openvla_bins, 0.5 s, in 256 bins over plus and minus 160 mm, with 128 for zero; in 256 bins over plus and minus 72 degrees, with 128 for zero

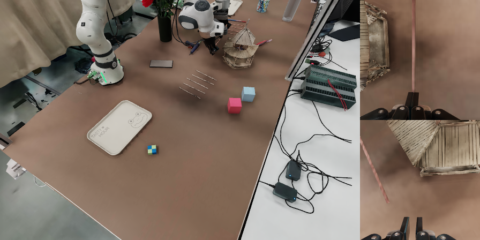R 203 -426 1225, 29 31 90, 57 71 -42, 13. L 285 -583 1348, 11 71 70, -87 -28 41, 3. Camera 858, -2 -58 -81

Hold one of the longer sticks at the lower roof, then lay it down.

104 137 124 126 148 176 39 86 127 188 133 119 134 0
